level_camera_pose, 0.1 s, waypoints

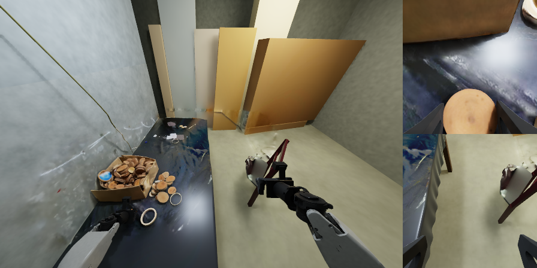R 303 480 297, 1 61 79, 100 0 -1, 89. L -446 834 297, -2 81 58, 100 0 3, 51. Base. Camera 854, 0 58 81, 100 0 0
R576620324501561579600500499089 L388708324498581558600500503051 B500500500

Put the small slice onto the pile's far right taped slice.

L391695325498581559600499504009 B500501500
